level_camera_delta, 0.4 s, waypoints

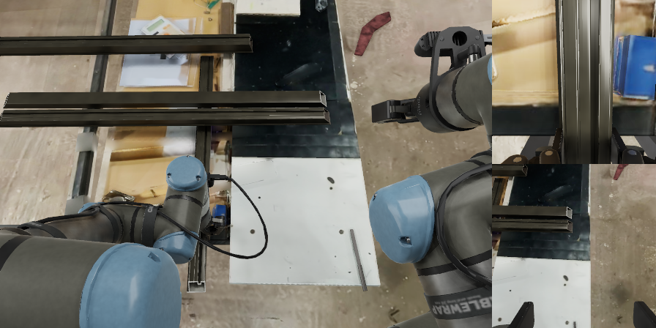R 269 574 403, -2 88 48, 100 0 4, 88. L -118 1014 347, 0 100 -4, 100 0 1, 41. Camera 1052, 0 88 48, 100 0 0

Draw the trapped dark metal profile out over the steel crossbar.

L500500483500500500460
